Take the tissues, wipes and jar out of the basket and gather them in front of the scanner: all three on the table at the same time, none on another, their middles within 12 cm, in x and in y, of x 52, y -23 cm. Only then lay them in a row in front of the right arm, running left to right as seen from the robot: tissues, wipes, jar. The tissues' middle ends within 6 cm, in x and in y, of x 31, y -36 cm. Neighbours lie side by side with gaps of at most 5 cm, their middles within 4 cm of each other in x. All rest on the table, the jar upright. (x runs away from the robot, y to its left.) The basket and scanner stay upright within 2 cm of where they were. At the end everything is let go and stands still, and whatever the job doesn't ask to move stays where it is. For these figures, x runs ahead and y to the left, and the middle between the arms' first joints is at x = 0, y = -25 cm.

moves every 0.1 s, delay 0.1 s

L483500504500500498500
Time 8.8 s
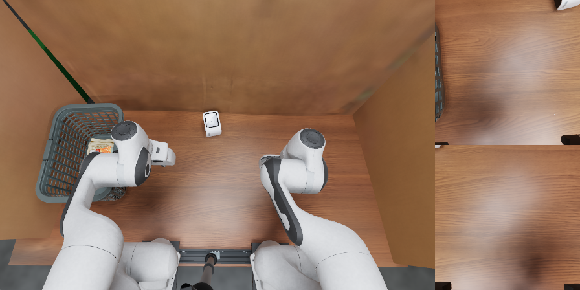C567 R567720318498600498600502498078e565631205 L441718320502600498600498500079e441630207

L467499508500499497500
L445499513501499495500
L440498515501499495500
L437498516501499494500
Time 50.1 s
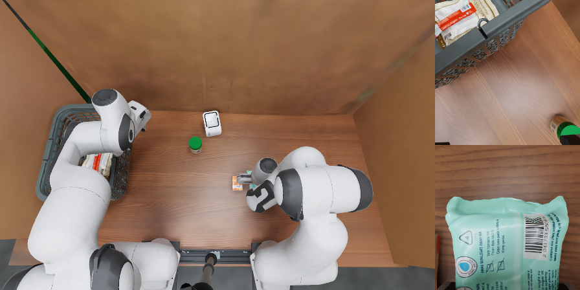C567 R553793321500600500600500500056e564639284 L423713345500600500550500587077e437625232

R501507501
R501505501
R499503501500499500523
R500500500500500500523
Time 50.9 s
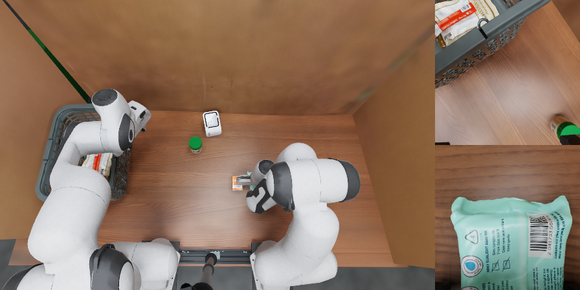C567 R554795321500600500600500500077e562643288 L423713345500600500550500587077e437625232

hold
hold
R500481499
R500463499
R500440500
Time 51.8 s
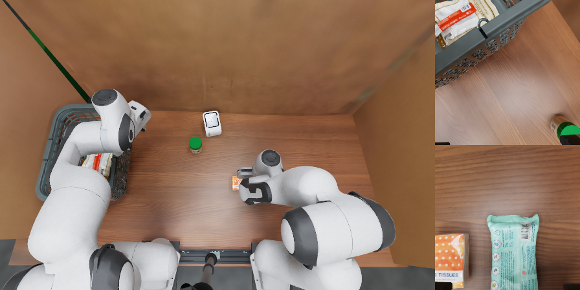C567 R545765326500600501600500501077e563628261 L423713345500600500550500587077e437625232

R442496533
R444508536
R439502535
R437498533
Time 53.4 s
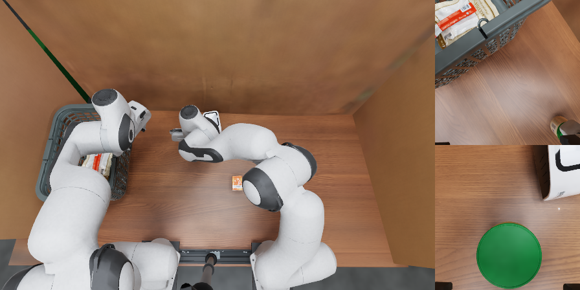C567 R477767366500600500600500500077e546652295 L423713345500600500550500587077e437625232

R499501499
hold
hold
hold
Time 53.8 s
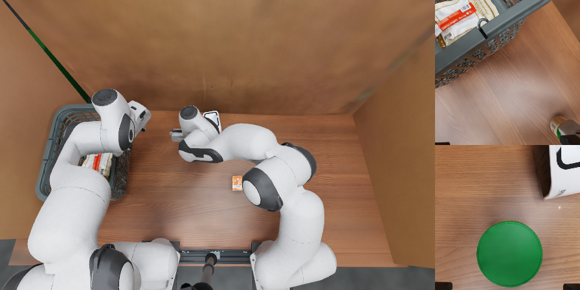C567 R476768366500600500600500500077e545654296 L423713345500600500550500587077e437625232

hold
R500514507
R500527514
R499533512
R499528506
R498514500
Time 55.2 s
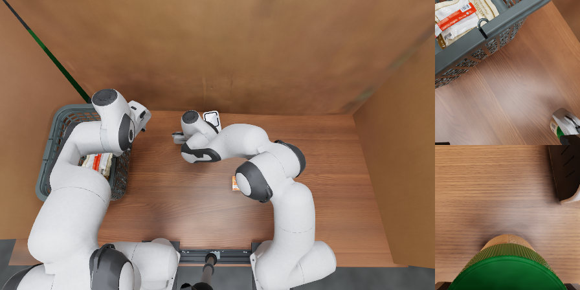C567 R476783370500600500600500500065e542662301 L423713345500600500550500587077e437625232

hold
hold
hold
hold
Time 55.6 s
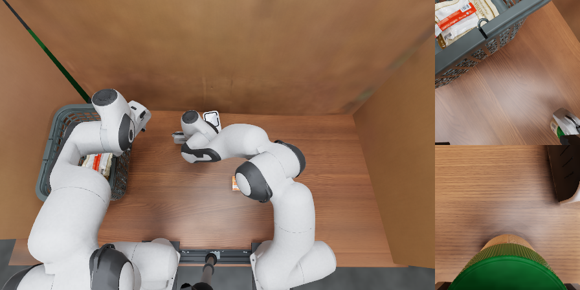C567 R476783370500600500600500500065e543660300 L423713345500600500550500587077e437625232

hold
R502482499
R503464499
R524453489
R542458479
R560480471
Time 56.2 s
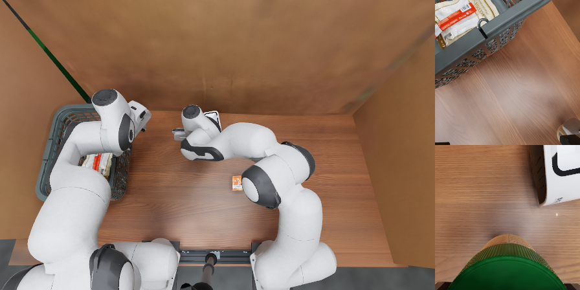C567 R484767366501600500600499500065e548651293 L423713345500600500550500587077e437625232

R563493471
R562501470
R562500471
R562497471
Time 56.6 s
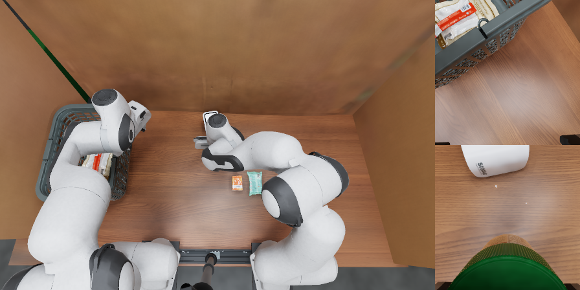C567 R510766354500600499600500500065e558638281 L423713345500600500550500587077e437625232

R562498470
R562498470
R562499471
R562498472
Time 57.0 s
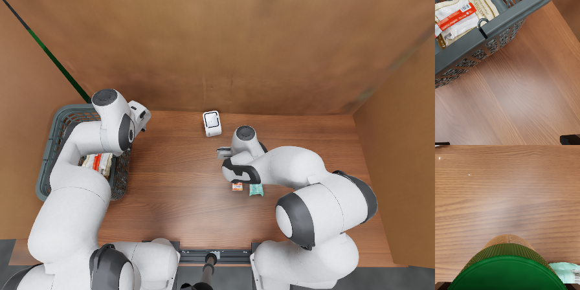C567 R536766341500600499600500500065e563631268 L423713345500600500550500587077e437625232

R561499471
R561499471
R562499472
R558510474
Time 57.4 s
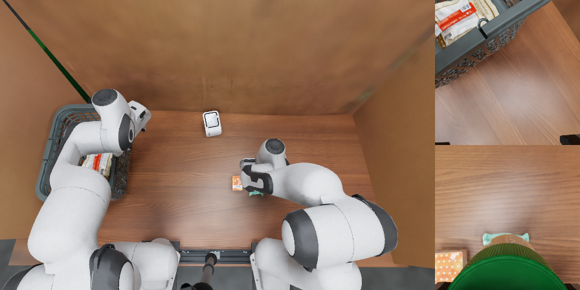C567 R562766328500600500600500500065e566627259 L423713345500600500550500587077e437625232

R554521476
R533532486
R515533495
R500525502
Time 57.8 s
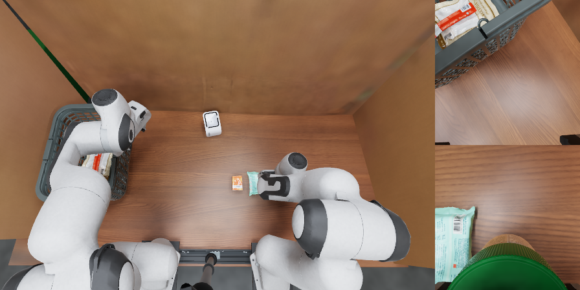C567 R576777321499600500600501501065e572629262 L423713345500600500550500587077e437625232

R500516502
R501507502
R500506501
R500504501500500499514
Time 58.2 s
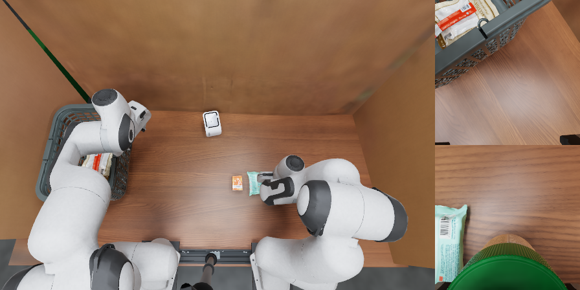C567 R576781321500600500600500501065e575632270 L423713345500600500550500587077e437625232

R501502502500500499514
R500500502500500500514
hold
hold
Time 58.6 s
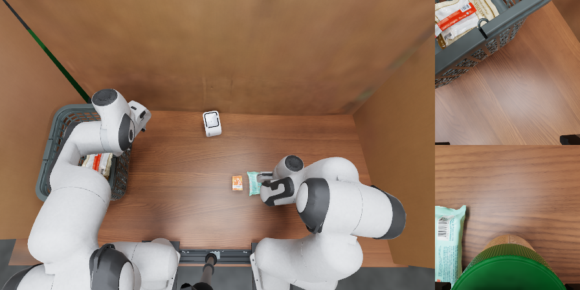C567 R577782321500600500600500501079e575633271 L423713345500600500550500587077e437625232

hold
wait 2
R500483500
R500466500
R490448499
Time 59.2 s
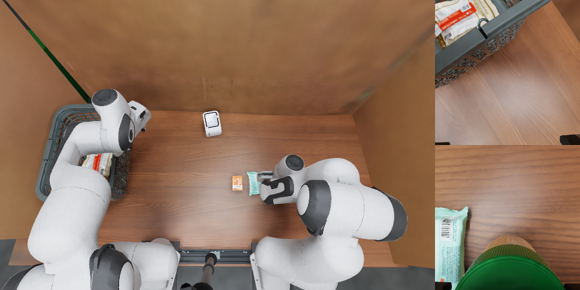C567 R577776322500600500600500500078e571630263 L423713345500600500550500587077e437625232

R478444497
R468459499
R473473499
R488493499
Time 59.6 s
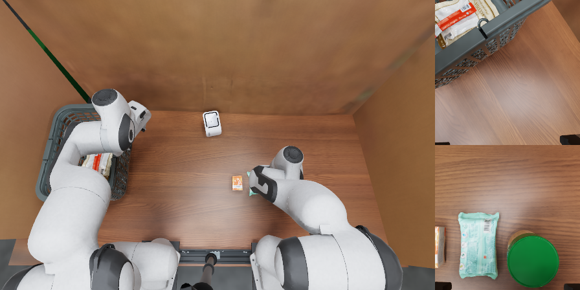C567 R566758322500600500600500501078e559625243 L423713345500600500550500587077e437625232

R497498500
R502500500
hold
hold
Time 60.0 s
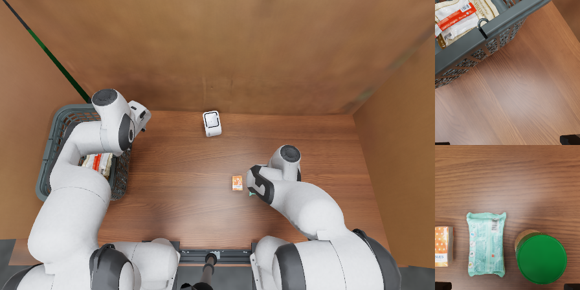C567 R565758322500600500600500501078e558625241 L423713345500600500550500587077e437625232

hold
hold
hold
hold
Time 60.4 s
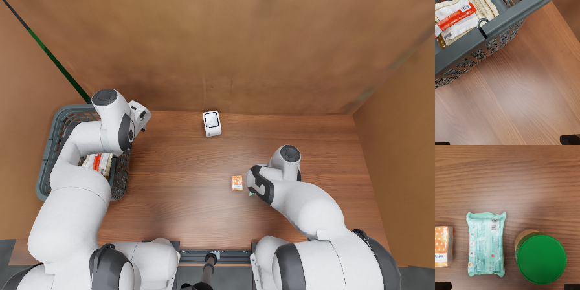C567 R565758322500600500600500501078e557625241 L423713345500600500550500587077e437625232

hold
hold
hold
hold
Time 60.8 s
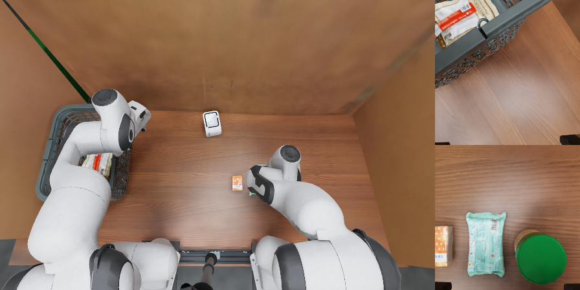C567 R565758322500600500600500501078e557625241 L423713345500600500550500587077e437625232

hold
hold
hold
hold
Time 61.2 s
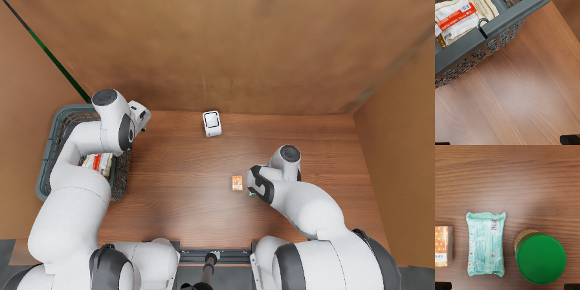C567 R565758322500600500600500501078e557625241 L423713345500600500550500587077e437625232

done
